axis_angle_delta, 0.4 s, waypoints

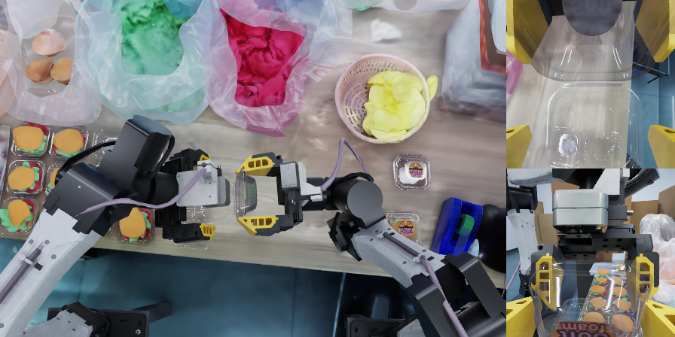R 242 12 254, -9 98 17, 100 9 -2, 72. L 240 72 224, 5 -64 -77, -100 -8 0, 90. Camera 107 -8 953, 25 1 -97, 3 -100 0

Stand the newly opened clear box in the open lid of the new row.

right position: 0.0 0.0 0.0; rotation: 0.03 -0.99 0.12 0.2; gripper: 7.0
left position: -0.2 0.2 -1.2; rotation: 0.88 0.33 0.34 1.7; gripper: 9.0
